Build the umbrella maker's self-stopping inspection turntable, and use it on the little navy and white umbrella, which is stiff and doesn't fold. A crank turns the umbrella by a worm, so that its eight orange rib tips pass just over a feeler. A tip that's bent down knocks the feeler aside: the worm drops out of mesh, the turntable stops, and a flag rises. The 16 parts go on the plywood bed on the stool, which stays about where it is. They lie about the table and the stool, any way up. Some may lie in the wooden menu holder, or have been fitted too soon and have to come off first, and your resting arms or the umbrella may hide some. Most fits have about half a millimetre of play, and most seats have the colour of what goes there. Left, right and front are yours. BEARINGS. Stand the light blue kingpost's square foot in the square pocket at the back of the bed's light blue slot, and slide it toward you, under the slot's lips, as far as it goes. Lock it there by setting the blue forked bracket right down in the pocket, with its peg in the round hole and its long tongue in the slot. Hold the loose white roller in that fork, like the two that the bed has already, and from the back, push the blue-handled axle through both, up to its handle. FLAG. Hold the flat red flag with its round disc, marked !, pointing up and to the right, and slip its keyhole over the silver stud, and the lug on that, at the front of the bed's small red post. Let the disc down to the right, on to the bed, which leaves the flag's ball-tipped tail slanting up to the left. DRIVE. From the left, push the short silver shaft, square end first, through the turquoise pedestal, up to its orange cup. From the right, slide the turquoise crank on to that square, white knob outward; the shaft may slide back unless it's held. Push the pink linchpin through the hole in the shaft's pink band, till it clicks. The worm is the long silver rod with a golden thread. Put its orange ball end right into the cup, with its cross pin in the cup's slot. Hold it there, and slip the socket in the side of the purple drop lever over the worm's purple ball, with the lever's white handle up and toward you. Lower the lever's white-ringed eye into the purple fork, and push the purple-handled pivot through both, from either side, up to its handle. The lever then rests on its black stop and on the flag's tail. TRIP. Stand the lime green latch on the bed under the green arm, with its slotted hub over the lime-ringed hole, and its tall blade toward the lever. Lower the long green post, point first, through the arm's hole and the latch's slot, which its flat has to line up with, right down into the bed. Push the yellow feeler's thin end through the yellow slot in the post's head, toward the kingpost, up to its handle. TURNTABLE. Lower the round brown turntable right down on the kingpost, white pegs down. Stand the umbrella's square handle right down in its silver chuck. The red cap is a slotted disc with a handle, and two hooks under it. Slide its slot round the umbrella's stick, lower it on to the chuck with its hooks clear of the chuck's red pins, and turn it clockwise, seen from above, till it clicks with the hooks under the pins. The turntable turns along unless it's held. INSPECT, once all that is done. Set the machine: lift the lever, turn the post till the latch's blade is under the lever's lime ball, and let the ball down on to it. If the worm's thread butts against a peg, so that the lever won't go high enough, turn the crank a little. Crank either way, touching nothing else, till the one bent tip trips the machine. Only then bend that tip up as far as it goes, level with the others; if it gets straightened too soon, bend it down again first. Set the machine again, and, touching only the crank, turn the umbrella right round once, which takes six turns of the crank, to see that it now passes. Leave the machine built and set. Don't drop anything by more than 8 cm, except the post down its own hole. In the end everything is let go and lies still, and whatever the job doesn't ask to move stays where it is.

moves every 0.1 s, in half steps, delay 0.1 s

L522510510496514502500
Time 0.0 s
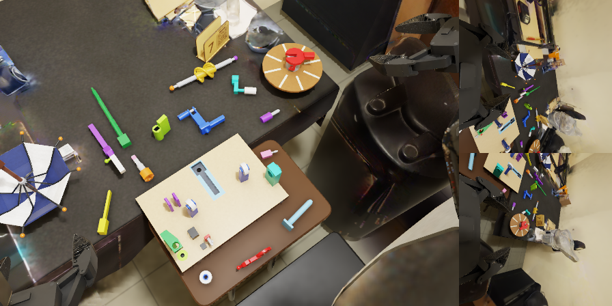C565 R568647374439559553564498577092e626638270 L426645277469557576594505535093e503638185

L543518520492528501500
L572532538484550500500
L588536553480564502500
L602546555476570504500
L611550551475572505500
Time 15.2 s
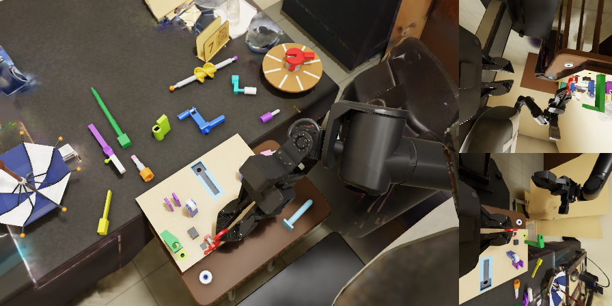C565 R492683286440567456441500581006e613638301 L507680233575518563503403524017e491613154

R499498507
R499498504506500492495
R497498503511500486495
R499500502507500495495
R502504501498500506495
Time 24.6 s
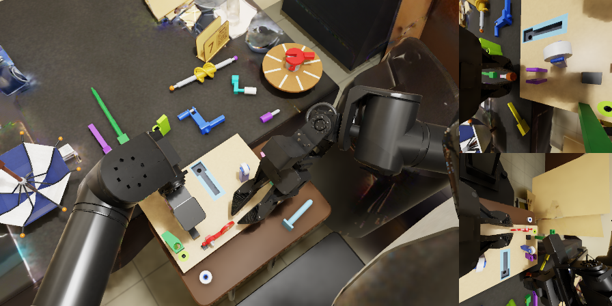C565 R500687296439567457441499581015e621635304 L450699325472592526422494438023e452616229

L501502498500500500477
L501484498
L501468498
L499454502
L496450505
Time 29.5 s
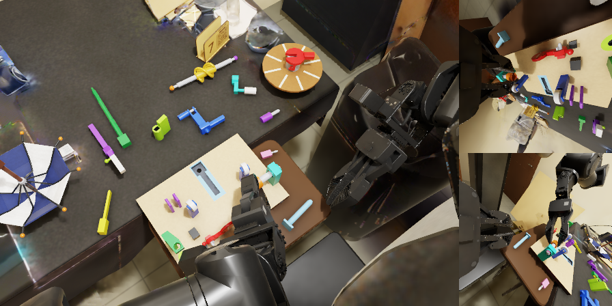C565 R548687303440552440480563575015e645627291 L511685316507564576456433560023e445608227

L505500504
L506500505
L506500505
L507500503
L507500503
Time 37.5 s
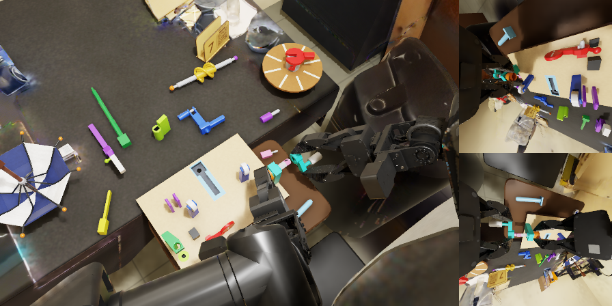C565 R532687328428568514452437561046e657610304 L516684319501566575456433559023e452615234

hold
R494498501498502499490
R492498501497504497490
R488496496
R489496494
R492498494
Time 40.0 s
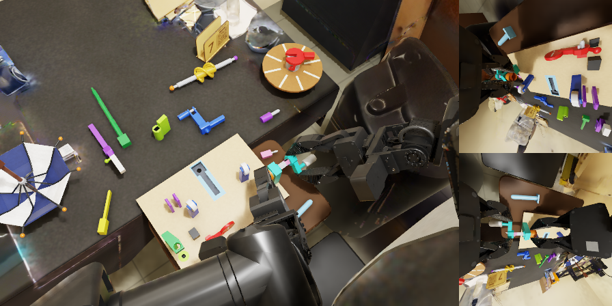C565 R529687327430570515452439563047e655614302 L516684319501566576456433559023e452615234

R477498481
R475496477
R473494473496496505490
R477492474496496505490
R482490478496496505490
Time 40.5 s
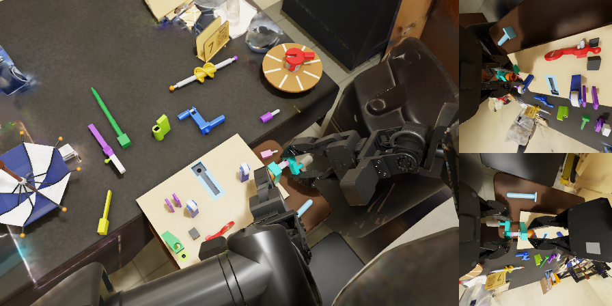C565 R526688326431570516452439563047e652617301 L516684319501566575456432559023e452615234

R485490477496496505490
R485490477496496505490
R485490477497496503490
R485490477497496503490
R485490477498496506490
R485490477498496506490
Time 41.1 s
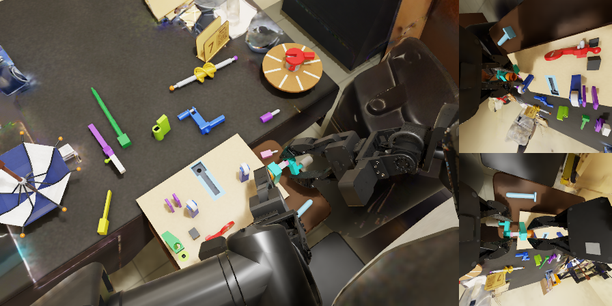C565 R526688326431571517452439563047e652618301 L516684319501566575456432559023e452615234

R485490477496496505490
R486490479496494505490
R486490479496494505490
R486490479496496505490
R486490479496496505490
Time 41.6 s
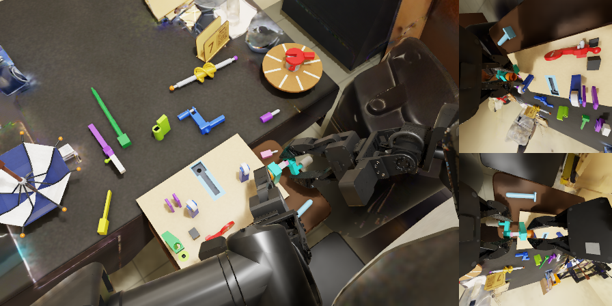C565 R526688326431571516452439563047e652618301 L516684319501566575456432559023e452615234

R486490479498496506490
R491492485504500495490
R499496492509504486490
R503498497509506482490
R506500502511506480490
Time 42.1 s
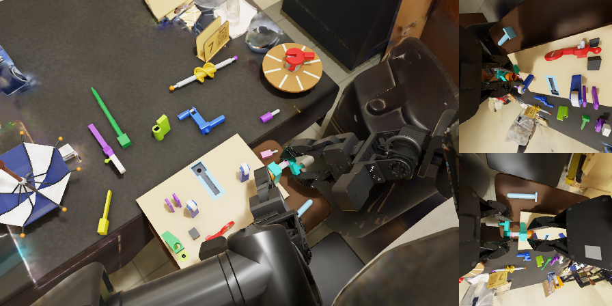C565 R527688326437575522450439562047e650621300 L516684319501566575456433559023e452615234

R503500500506504489490
R498500496
hold
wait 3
R497500495
R494500495
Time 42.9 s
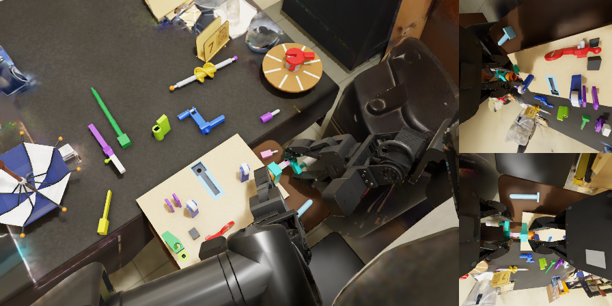C565 R527688326443578526447441561047e646624299 L516684319501566575456433559023e452615234

R493500492
R493500492
R492500491
R492500491
R492500491
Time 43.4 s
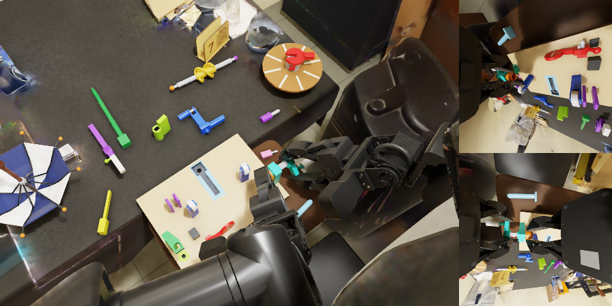C565 R526688325443577526447440561047e645625298 L516684319501566575456433559023e452615234

R492500491
R492500491
R493500492
R493500492
R492500491
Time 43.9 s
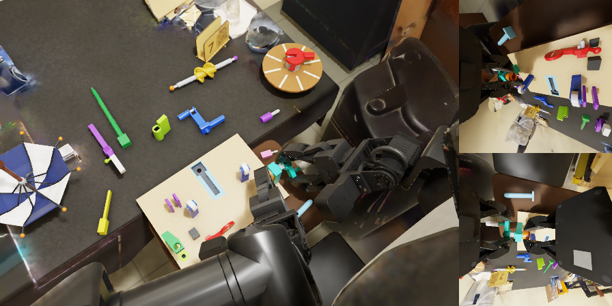C565 R524688324442577526447440561047e643626297 L516684319501566575456433559023e452615234

R492500491
R492502491
R492502491
R493502492
R495500493
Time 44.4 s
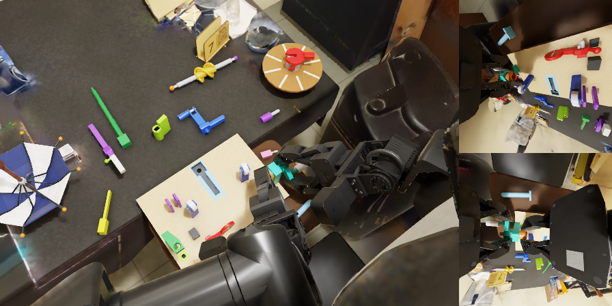C565 R523688323443577527447440561047e642628296 L516684319501566575456433559023e452615234

R496500492
R496502492
R496502492
R496500492
R496500492
R496502492
R496502492
R496500492
R496500492
R496502492
R496500492
R496500492
R495500491497496503490
R492500491493492505490
R492500491495492503490
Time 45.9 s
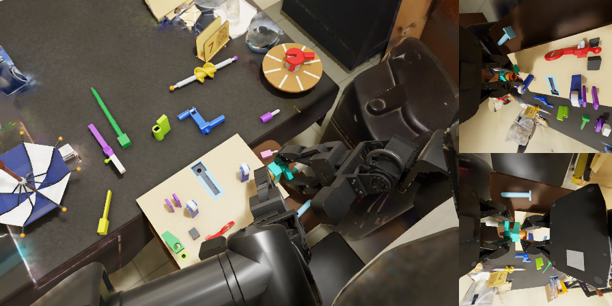C565 R523688323442577526448440561047e642628297 L516684319501566576456432559023e452615234

R493500489
R493500489
R493500489
R493500489
R493500489
R493500489
R493500489
R493500489
R493500489
R493500489
R493500489
R493500489
R493500489499498502514
R493500489499498502510
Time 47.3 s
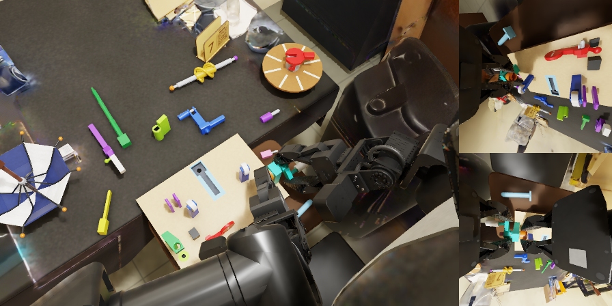C565 R523689323441577524447441561047e643627298 L516684319501566576456432559023e452615234

R493500489499498502509
R493496492
R493496492
R493496492
R493496492
R502484488
R511472486
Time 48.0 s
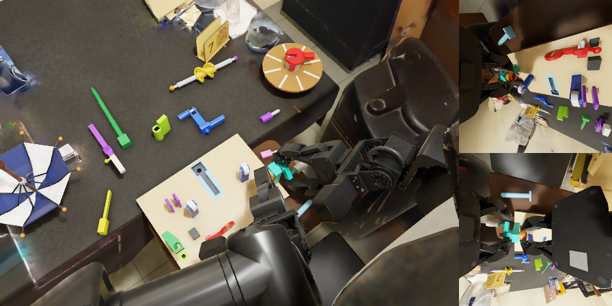C565 R523689323441577524447441561055e643626298 L516684319501566576456433559023e452615234

R521464484
R527462483
R544470512
R555474534
R573468559502500494500
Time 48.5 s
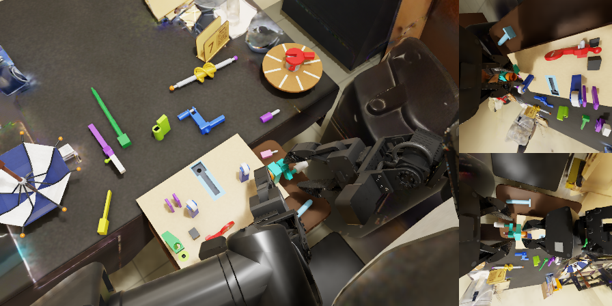C565 R529680320439577522447441561056e650619300 L516684319501566576456433559023e452615234

R582460567499498492500
R576458572499498492500
R565464563500498490500
R554472554500500490500e525418526
R543478548499500492500e521444506
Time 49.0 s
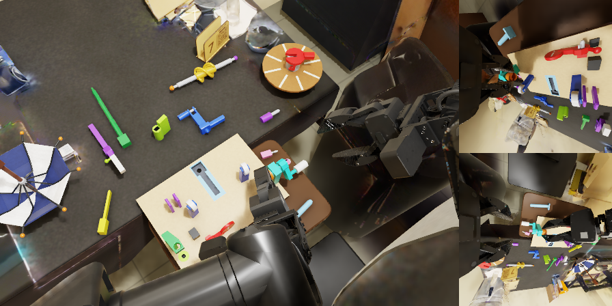C565 R545672332444581517442447562056e662595312 L516684319501566576456433559023e452615234

R548478552496500486500
R558476562494500482500
R563468584490506468470
R570468601485514455470
R533466589493512464477
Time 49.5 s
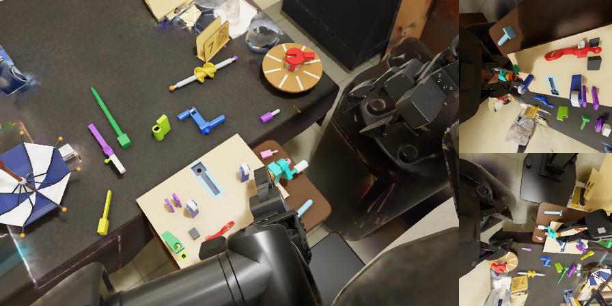C565 R560667344462592507434467568042e663583317 L516684319501566576456433559023e452615234

R511478563499512473491
R504494539500510474500
R503498538504512473500e387392579
R483506525502514476500
R472514516500518477500
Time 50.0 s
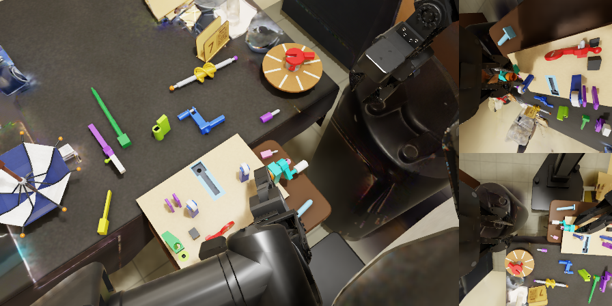C565 R562664355486599507437486577027e639555342 L516684319501566576456433559023e452615234

R451520509502522481500
R439526499504524485500
R422534485502526491500
R409540475499528494500
R399548462496528499500
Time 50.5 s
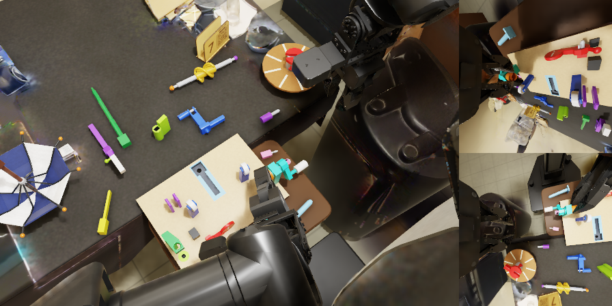C565 R549671355501600509455492589027e608557353 L516684319501566576456433559023e452615234

R393554454495526503500
R398558451496520502500
R403558448496516502500
R418552452497510503500
R435544460
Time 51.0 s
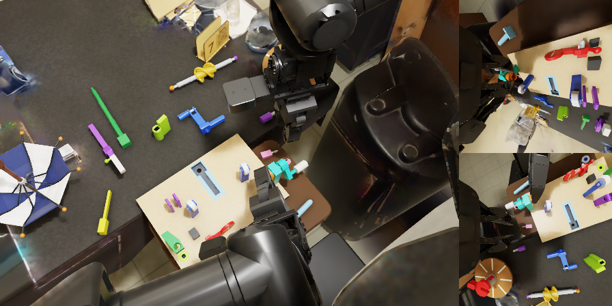C565 R524685343501600506473495596027e582571353 L516684319501566575456433559023e452615234

R457538473
R474536484
R491522498
R500508497
hold
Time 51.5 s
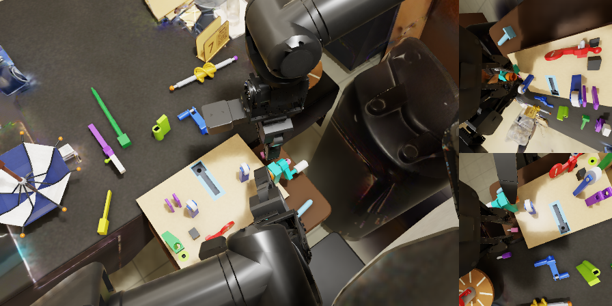C565 R517693338500600505474495596027e573578349 L516684319501566575456433559023e452615234

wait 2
R498484499498494499500
R500470497498488499500
R499492502500490500511
R502522504500496500511
R506524499501500498508
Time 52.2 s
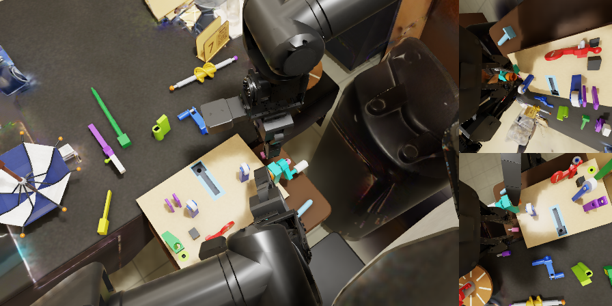C565 R516691338500600505469495595031e573576349 L516684319501566575456433559023e452615234

R503510497
hold
hold
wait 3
R500520500
R502540501498500499500
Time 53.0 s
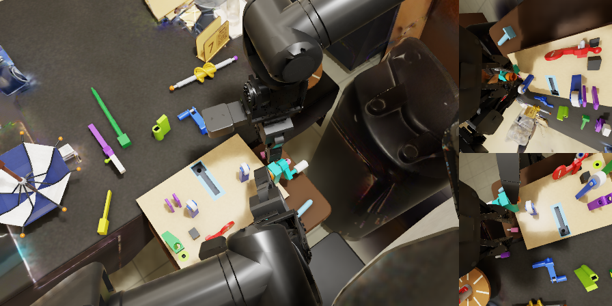C565 R517694338500600505469495595036e572578349 L516684319501566575456433559023e452615234

R504548501
R506544502
R504526501500500497464
R503510500500500497464
R499500502500500500473
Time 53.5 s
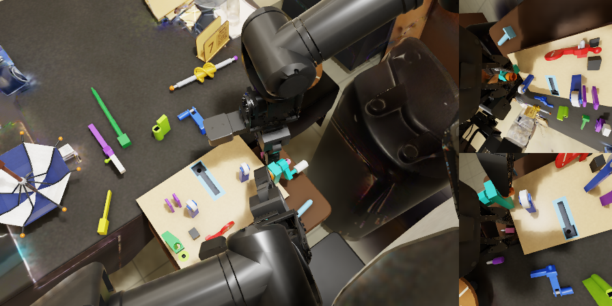C565 R517702338502600504469497595021e570582347 L516684319501566575456433559023e452615234

R501500506502500501486
R499500504502500501486
R499500504502500501486
R500484503
R500466503
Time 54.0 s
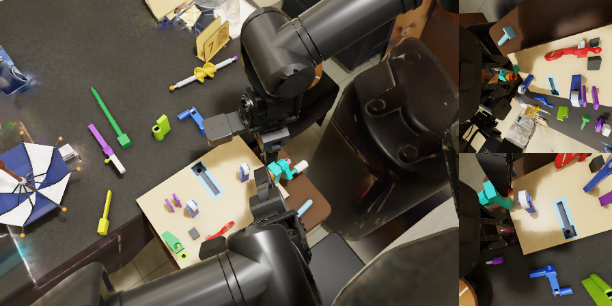C565 R517702338502600505469496595014e570582347 L516684319501566575456433559023e452615234

R497454500
R494452501
R496470502e509494505
R496488502e506504502
R498500496
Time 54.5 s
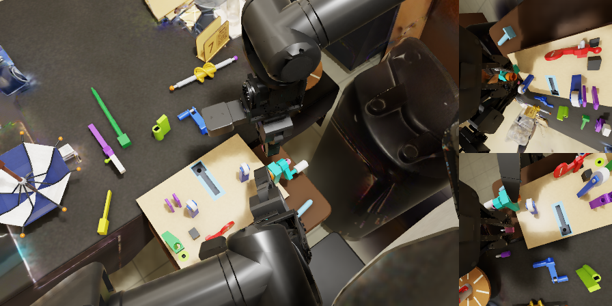C565 R517694339501600505469495595014e573578349 L516684319501566575456433559023e452615234

R499500494
R498500496
R500500497
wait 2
R500490497486506514490
R501482496473512530490
R508474506466518539490
R504472498459518541490
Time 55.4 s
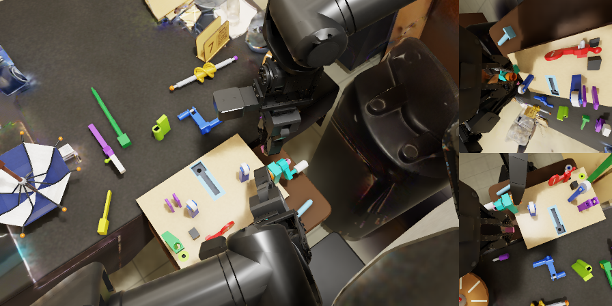C565 R516691338486599492474505597014e586578352 L516684319501566575456433559023e452615234

R510472500453520542490
R510472498450520542490
R513474503449518541490
R512474502447516540490
R515478507447516537490
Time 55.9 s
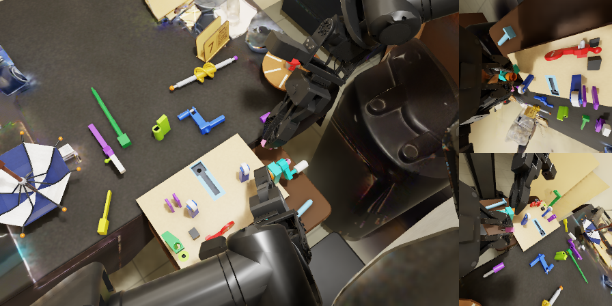C565 R516682336447573456480539590014e616583352 L516684319501566575456433559023e452615234

R513478503444514537490
R512480504443510536490
R512484504444508532490
R512494494450506529490
R516502487456504526490
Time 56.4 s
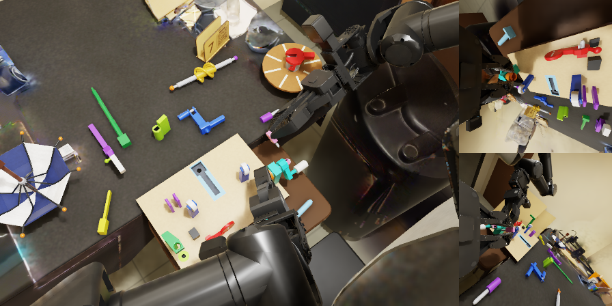C565 R517673336425522437468571563014e618597347 L516684319501566575456433559023e452615234

R519520480476502511490
R516528480493500502490
R510514490
R504506495
hold
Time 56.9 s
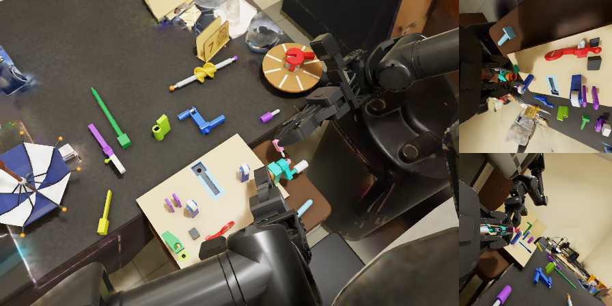C565 R521676333423505436462577551014e615606343 L516684319501566575456433559023e452615234

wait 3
R504502495502500501490
R505504491
R500504490
R496502492
R497502495
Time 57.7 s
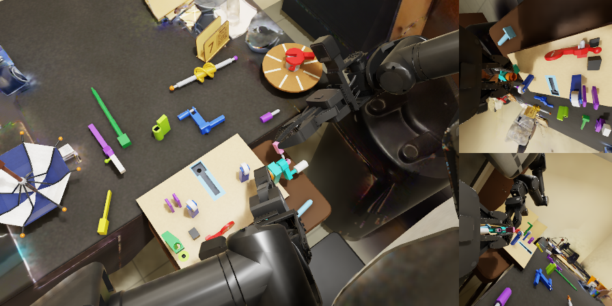C565 R521676331424505436461576552014e615606342 L516684319501566575456433559023e452615234

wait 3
R503500503
R507498508
R505498507
R503500505
hold
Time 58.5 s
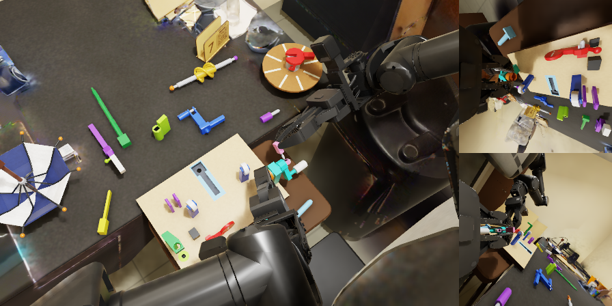C565 R521676331424505436461576552014e615606342 L516684319501566575456433559023e452615234

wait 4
R503500503
R503500503502502501490
R504502501
R504506495
R503506493
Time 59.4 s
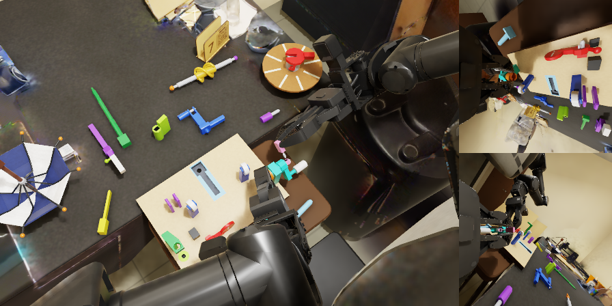C565 R522676332423505436462576553014e616606342 L516684319501566575456433559023e452615234

R503506493
R503506493
R505506494
R504506495
R503504497
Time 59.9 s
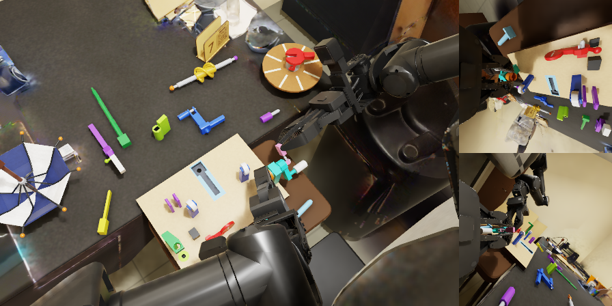C565 R522677331423505436461576553014e616607342 L516684319501566575456433559023e452615234

R503502497
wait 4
R503504497497498500490
R504508495496498502490
R504506495
hold
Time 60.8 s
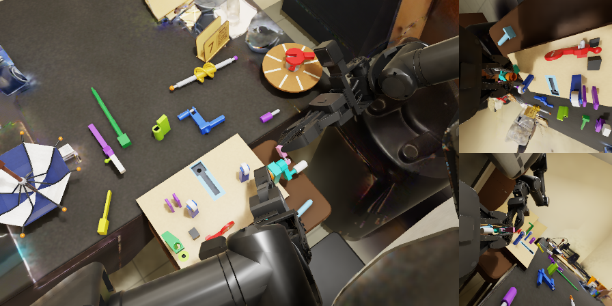C565 R523678330423504436461576552014e615608341 L516684319501566575456433559023e452615234

hold
hold
R501500498
R503504497
R505506494499500502490
R506506492
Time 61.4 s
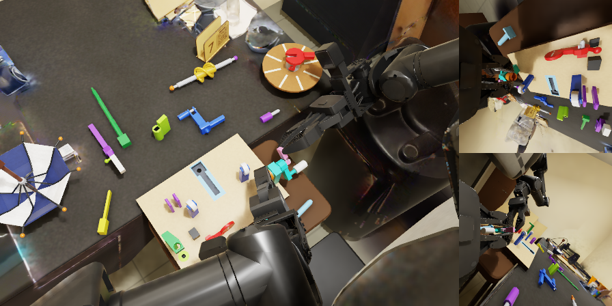C565 R523679330423503436460576551014e615608341 L516684319501566575456433559023e452615234

R504504495
hold
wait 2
R501500498499498502514
R501500498499498502510
R500500500500500500508
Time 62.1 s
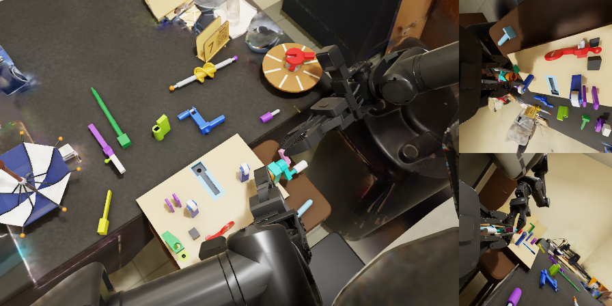C565 R524680329424502435459576551018e615609340 L516684319501566575456433559023e452615234

hold
hold
hold
hold
R514500514
R530500527
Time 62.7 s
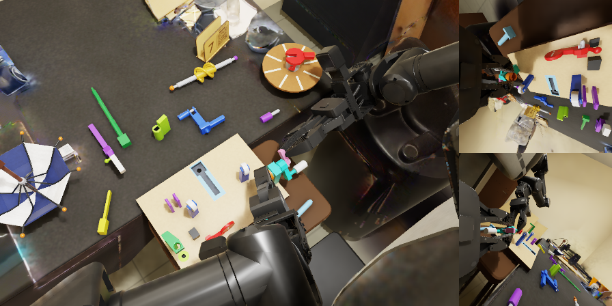C565 R525680329424502435459576550023e615609340 L516684319501566575456433559023e452615234

R534500531
R531500528
R516500515
R505500507
hold
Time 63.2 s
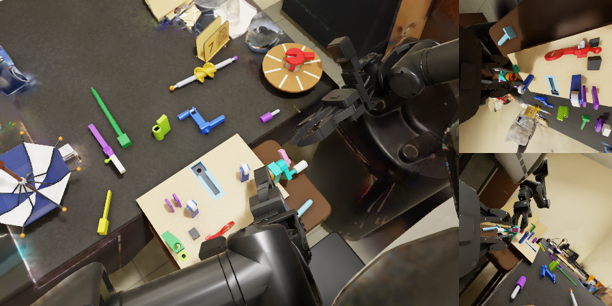C565 R531680334424503435460576551023e616609340 L516684319501566575456433559023e452615234

hold
L500500500498500499514
L500500500498500499510
L500500500500500500508
L496500502
hold
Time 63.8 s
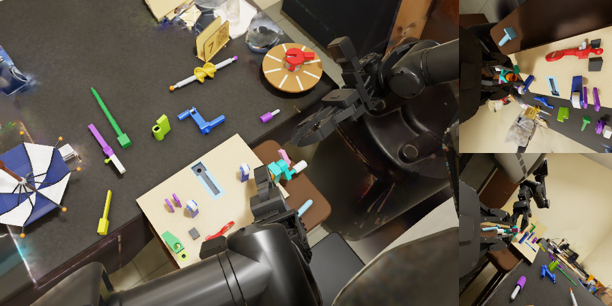C565 R531680334424503435460576551023e616609340 L516685319502566575455433560031e452615234

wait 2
Re498502499 Le498494506
Re498502499 Le496490512
Re498502499 Le496488515
Re498502499 Le495486516
Re498502499 Le495484516
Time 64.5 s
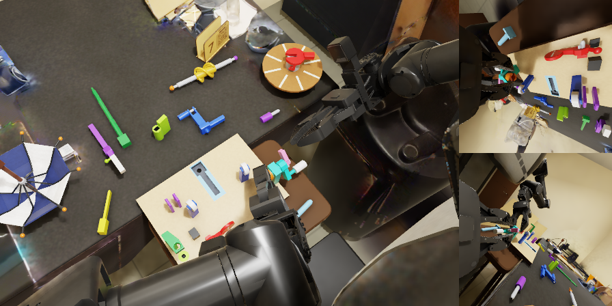C565 R531679334424502436460576551023e616609340 L516685319501566575456433559031e452614236

Re498500499 Le495484519
L500486484
Re497500500 L500486484e491486505
Re498502499 L499494492e491482514
Re498502499 Le494480521
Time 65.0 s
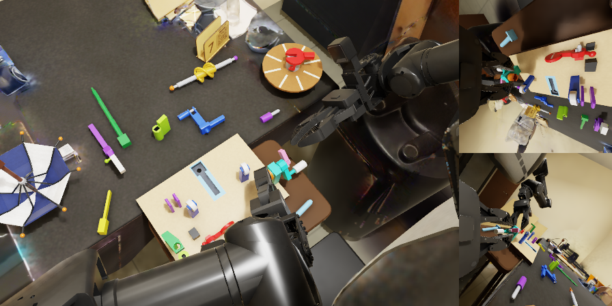C565 R531680334424502435460576551023e616609340 L516683317501566575456433559031e450611237

Re498502499 Le495480522
Re497500500 Le495480522
Re497500500 Le496480520
L498486483
Re498502499 L500486484e494484508
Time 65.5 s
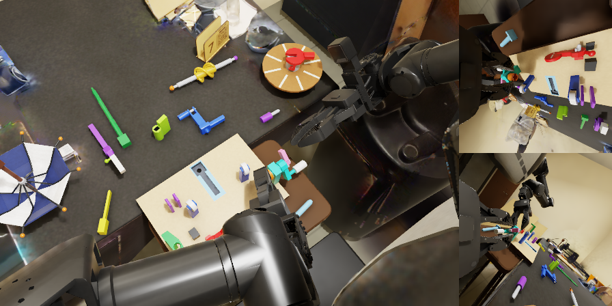C565 R531680334424503435460576551023e616609340 L516683317501566575456433559031e449607241

Re498502499 L501494493e495480516
Re498502499 Le495476522
Re498502499 Le497476523
L497490487
Re498502499 L494490488e495482509
